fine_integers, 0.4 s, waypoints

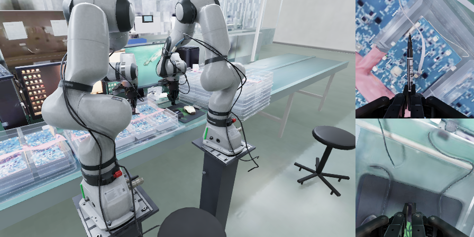R 497 -387 39, 0 0 -100, 36 -93 0, 10. L 459 -54 80, 0 0 -100, 73 -69 0, 9. Camera -581 424 647, 69 -54 -48, -62 -79 1
49704,-38727,3854,30848,5828,21,1018,45866,-5427,8010,28849,12422,-18,857

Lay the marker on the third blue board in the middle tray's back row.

49717,-38677,2669,30882,5812,36,0,45650,-4947,7302,29011,12456,357,1
